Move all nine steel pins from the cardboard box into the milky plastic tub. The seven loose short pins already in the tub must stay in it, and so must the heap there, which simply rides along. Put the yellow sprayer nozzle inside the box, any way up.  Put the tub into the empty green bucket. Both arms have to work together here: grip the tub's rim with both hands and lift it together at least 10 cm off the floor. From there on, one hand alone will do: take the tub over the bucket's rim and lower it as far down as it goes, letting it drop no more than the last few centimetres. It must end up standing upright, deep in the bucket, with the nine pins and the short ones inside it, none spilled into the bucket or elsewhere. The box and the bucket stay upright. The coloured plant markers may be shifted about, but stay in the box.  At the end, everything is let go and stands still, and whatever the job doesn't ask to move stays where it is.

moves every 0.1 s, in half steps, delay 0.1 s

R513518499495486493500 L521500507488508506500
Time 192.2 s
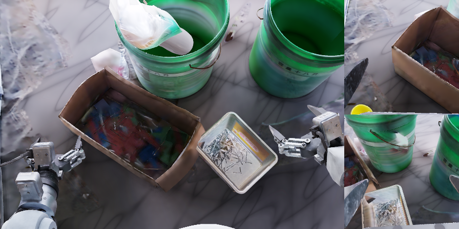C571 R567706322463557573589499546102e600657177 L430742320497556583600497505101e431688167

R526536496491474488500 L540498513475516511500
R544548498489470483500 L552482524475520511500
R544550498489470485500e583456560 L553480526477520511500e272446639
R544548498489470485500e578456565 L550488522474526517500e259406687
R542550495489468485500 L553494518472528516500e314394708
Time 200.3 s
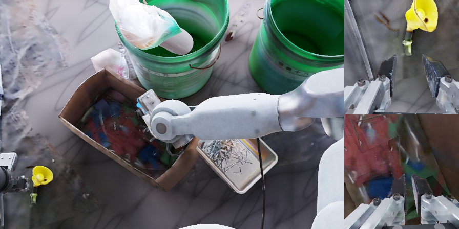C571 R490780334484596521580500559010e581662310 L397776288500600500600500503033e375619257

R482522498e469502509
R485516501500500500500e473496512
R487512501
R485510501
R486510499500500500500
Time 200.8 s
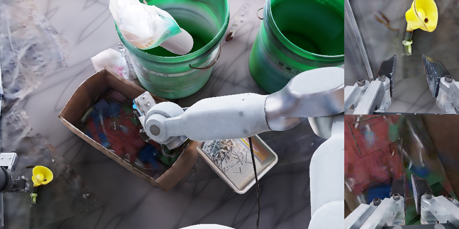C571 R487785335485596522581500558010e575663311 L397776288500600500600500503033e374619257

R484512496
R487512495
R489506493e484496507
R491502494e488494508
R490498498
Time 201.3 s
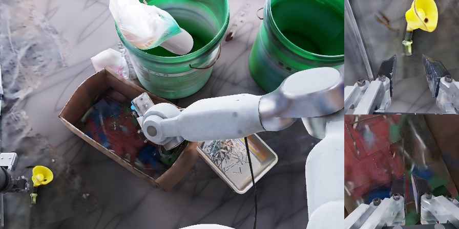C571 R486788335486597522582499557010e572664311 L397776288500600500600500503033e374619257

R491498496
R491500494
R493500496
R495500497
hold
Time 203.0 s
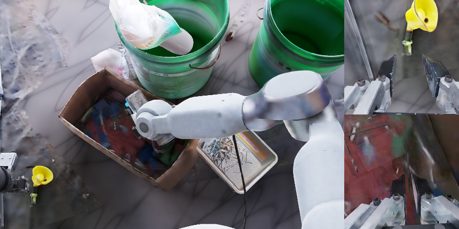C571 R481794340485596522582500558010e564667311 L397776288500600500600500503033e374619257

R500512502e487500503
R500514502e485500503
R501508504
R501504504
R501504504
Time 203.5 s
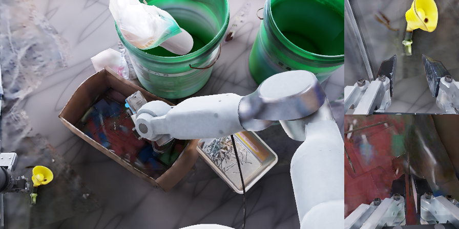C571 R481796340485597521582500558009e562667311 L397776288500600500600500503033e374619257

R501504504
R499504504
R499504504
R501504504
R501504504
R499504504
R499504504
R501504504
R501504504
R499504504
R499506504500502500490
R501506504500502500490
R500502502
hold
R521460488
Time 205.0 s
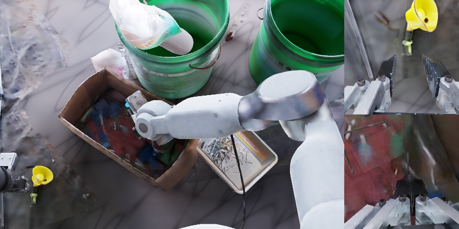C571 R481796340486597521582499558001e564666311 L397776288500600500600500503033e374619257

R543420473
R550398468498502500499
R544394467
R542394467498498502499
R549396466
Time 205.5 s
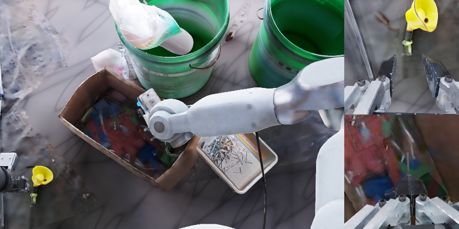C571 R493777333487597521582499557001e579657313 L397776288500600500600500503033e374619257

R525434481
R504474493
R500496498
R504498501
R504498501
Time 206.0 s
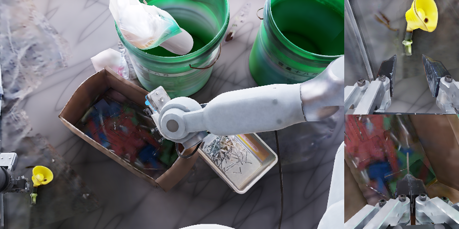C571 R497767330487597520582499557001e588651313 L397776288500600500600500503033e374619257

R503498503
hold
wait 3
R521464488498500500499
R545426475
R556410470496500499499
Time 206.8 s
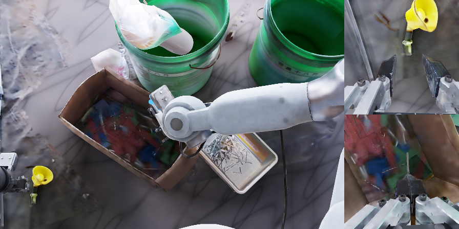C571 R501762328488597519582499557001e592648312 L397776288500600500600500503033e374619257

R560414460493498496499
R562446469493498496499
R561476475491498496499
R567492474489500493499
R542496485493500494499
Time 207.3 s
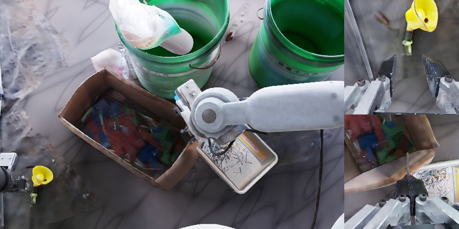C571 R518748321492599512582500557001e607637306 L397776288500600500600500503033e374619257

R543506483493500494499e513470497
R556514480491500494499e518466494
R573518478490500491499
R544512487493500494499
R530530493
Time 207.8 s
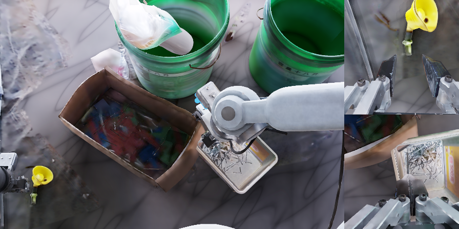C571 R531750316497600505582500557001e613631302 L397776288500600500600500503033e374619257

R533550491498500500499e497498503
R547566482495502497499e495500505
R535544491
R524546493
R523560491498498498499
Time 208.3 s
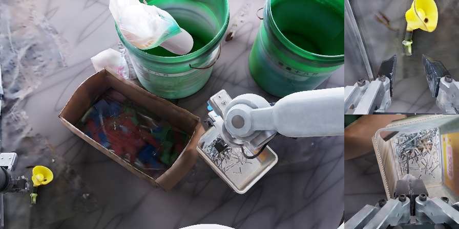C571 R539760315498600503583500556001e613631302 L397776288500600500600500503033e374619257

R532572485e480518516
R521548490e480506516
R525548491
R524560495498500500499
R530568486
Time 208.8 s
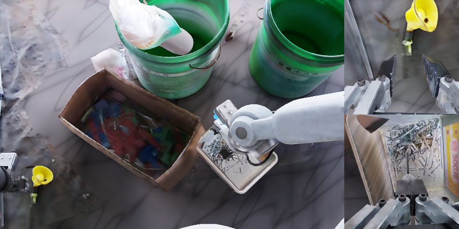C571 R545774313498600502582500557001e610634304 L397776288500600500600500503033e374619257

R523550491
R516540491
R514538493498498498499e481514512
R516538491e481512512
R512530494
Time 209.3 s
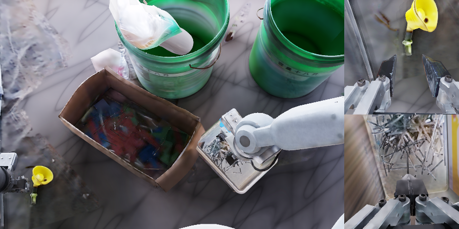C571 R550785311500600501583500556001e608639304 L397776288500600500600500503033e374619257

R509524496
R505520495
R505518495
R505518495
R503516495
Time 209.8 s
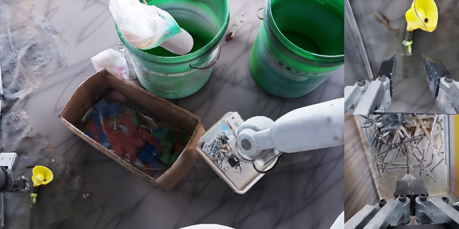C571 R552790311500600501583500556001e606641305 L397776288500600500600500503033e374619257

R503516497e486504509
R503514497e485502511
R502508498
hold
R496502501
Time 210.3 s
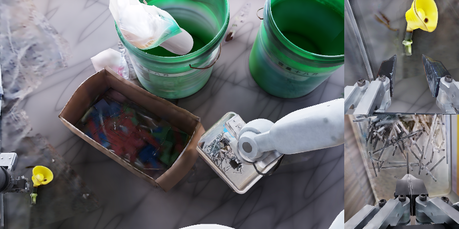C571 R553792310500600500582499557001e605642306 L397776288500600500600500503033e374619257

R496502499
hold
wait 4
R476458505502496502514
R455416508503494503509
R440394513503494505506
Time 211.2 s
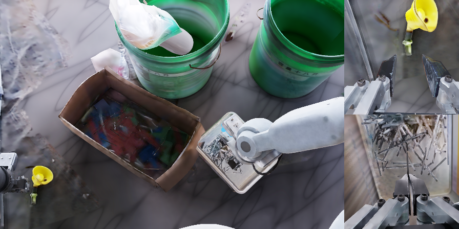C571 R551788310500600501581499558007e605640306 L397776288500600500600500503033e374619257

R438394513503494507500
R440394513505492507500
R442394513505492507500
R438396513505492507500
R435398516506492508500
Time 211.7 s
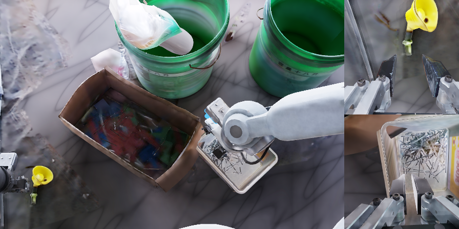C571 R538765312496600503578501563010e608629307 L397776288500600500600500503033e374619257

R429428515506492508500
R429458515507492506500
R429472513505492505500
R429488515505492505500e444490539
R428504519505492505500e435496541
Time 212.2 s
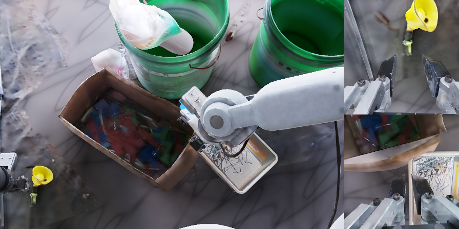C571 R519749316490599507573502568010e602624311 L397776288500600500600500503033e374619257

R432512518505492503500
R460508512
R463520510502496500500
R453536516504496501500e443518524
R441544517503496503500e435524524
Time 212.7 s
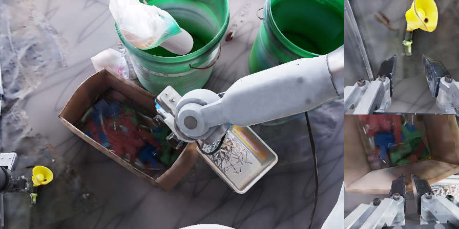C571 R505752320487599510569502572010e589626319 L397776288500600500600500503033e374619257

R468530513
R470532514502498500500
R455540517503496503500
R445548514503496503500
R467532511
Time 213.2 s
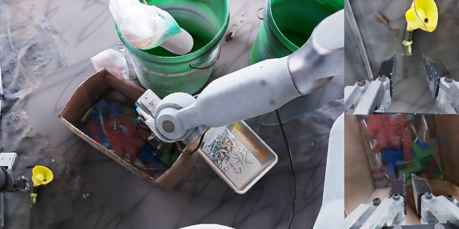C571 R494760323485598512567501574010e577631322 L397776288500600500600500503033e374619257

R466532513502498502500
R455542517503496503500e448524505
R447550517503496503500e438532502
R469534511
R472534514502498500500
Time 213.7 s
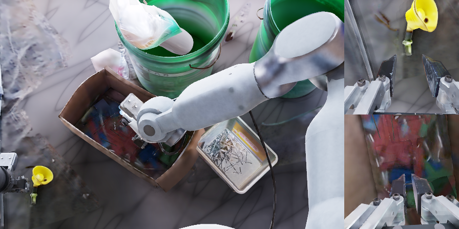C571 R482771326482598513564501577010e564639323 L397776288500600500600500503033e374619257

R457542517504496501500
R451546516
R469534511502498500500
R475526513e482532490
R475526511502498500500e484534488
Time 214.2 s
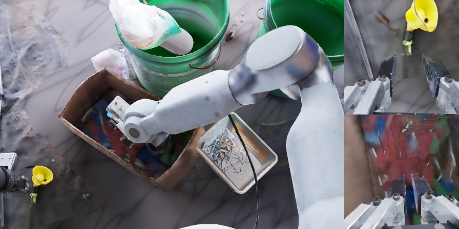C571 R473779329481597515562500578010e555645322 L397776288500600500600500503033e374619257

R472524506
R478520505
R484516507502498502500
R487512505
R491512504
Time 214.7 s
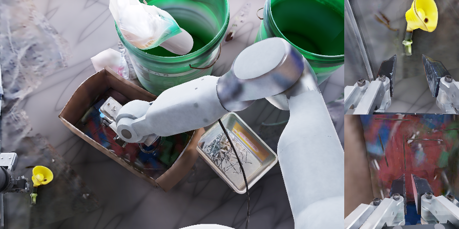C571 R467785331480597515561500579010e550651320 L397776288500600500600500503033e374619257

R491510502
R493510503e500518492
R491510502e500520492
R492508500
R496504501
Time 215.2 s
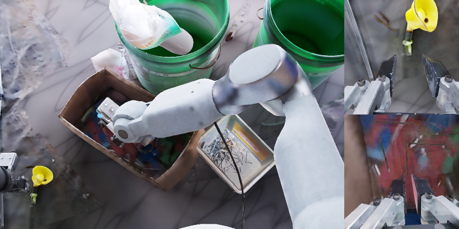C571 R465787332480597515561500579010e548654318 L397776288500600500600500503033e374619257

hold
hold
hold
R488512509500498500500
R478520517
R477520521
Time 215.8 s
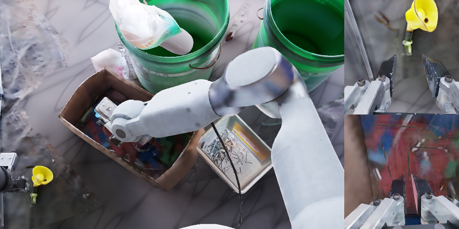C571 R462789332479597515560501580010e546655318 L397776288500600500600500503033e374619257

R491514514
R498516510
R501520504
R500520502e499522487
R500518502502498500500e501522488
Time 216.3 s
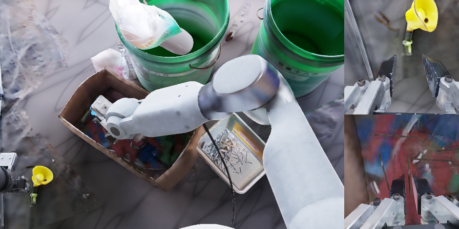C571 R459793335479597516560500580010e542658316 L397776288500600500600500503033e374619257

R498512502
R501512504
R499512504
R500514502
R500510500
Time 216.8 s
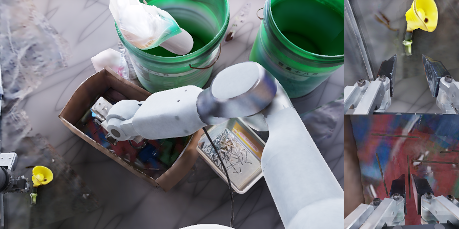C571 R459796336479596516560500580010e541661314 L397776288500600500600500503033e374619257

R502504500
R500500500
R500500500
hold
hold
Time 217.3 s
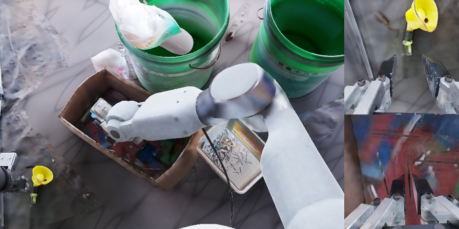C571 R459796335479596516560500580010e541662314 L397776288500600500600500503033e374619257

hold
R500502500
hold
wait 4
R500504500500500500490
R500504500500500500490
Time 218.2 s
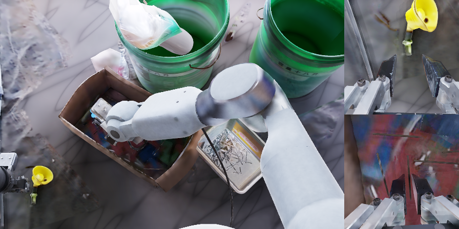C571 R459796335479596516560500580007e541662314 L397776288500600500600500503033e374619257

R498504498500498502495
R498502498
R532472487498500500500
R565440476
R583422476
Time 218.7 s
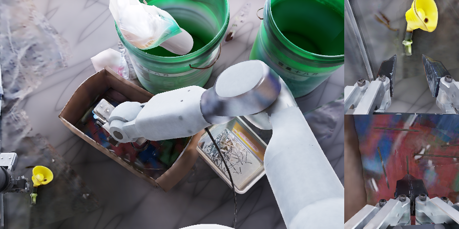C571 R463794334479597515560500580001e546659315 L397776288500600500600500503033e374619257

R576416472498498502499e607446524
R573418467e601446515
R576418472496498499499
R578418473
R579420475
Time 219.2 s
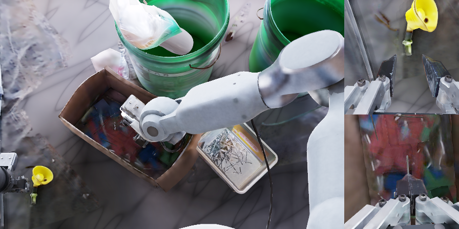C571 R483774327480597513559501581001e570646320 L397776288500600500600500503033e374619257

R550452480
R515482489e514480501
R502496498e497490503
hold
hold
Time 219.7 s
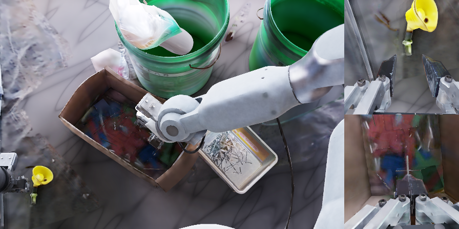C571 R492766325480597513559501581001e581638320 L397776288500600500600500503033e374619257

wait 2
R533468489498500500499
R567440476
R579440479
R566454478498500500499
R564462482e549444482
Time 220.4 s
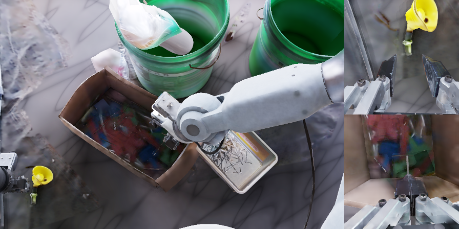C571 R501757322480597512559502581001e591631317 L397776288500600500600500503033e374619257

R541476491e520452494
R547488492498500498499
R563494485
R577494485497500497499
R550496487
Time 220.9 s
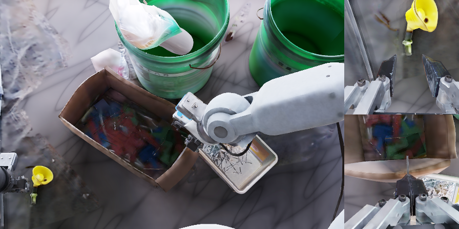C571 R517752318481598510559503581002e602621312 L397776288500600500600500503033e374619257

R547498492e522470484
R562498489498500500499e532466476
R581500486497502497499
R551500491
R541520491496502499499
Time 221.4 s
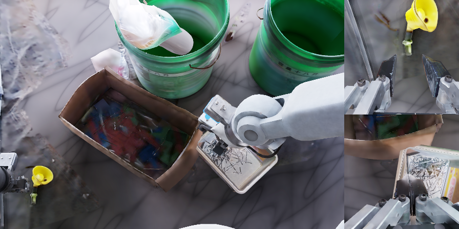C571 R531752314482598508559504581002e611616305 L397776288500600500600500503033e374619257

R547536490e505498495
R565548492498502498499e505500495
R551558493
R531568499498502498499
R526576494
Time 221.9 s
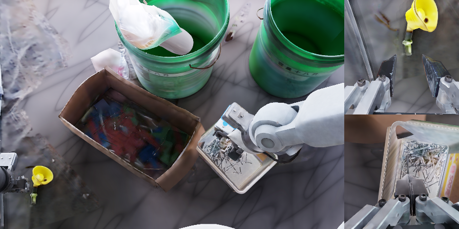C571 R541762312481598506559506581002e612617304 L397776288500600500600500503033e374619257

R516548500
R515550499
R510562502
R515572497e485554505
R510550500e494542499
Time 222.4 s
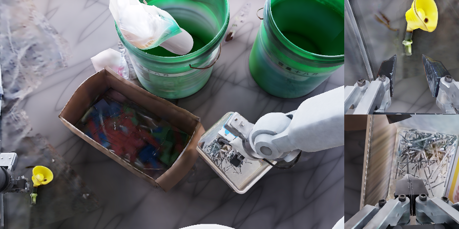C571 R544777312482598506559506580002e607626308 L397776288500600500600500503033e374619257

R508540502
R503538503
R508536502498500498499
R506530501
R505524505
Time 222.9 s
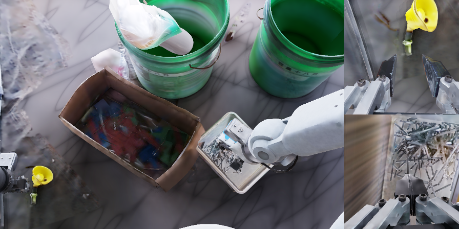C571 R546787311483598505559506580002e604634309 L397776288500600500600500503033e374619257

R504520501e501518494
R504516501e504516493
R504514501
R508514502
R505514503
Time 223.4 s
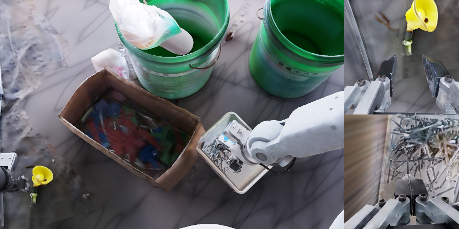C571 R546791311483598505559506580002e603637309 L397776288500600500600500503033e374619257

R502512502
R501506504
hold
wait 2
R481456510502498500514
R465414517504500501509
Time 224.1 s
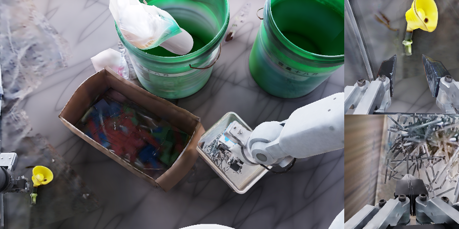C571 R546791311484599505559506581002e603637308 L397776288500600500600500503033e374619257

R454390522505502503506
R453388518505500505500e545450473
R451388518505500505500e543456471
R448390521505502503500
R437398527509502506500
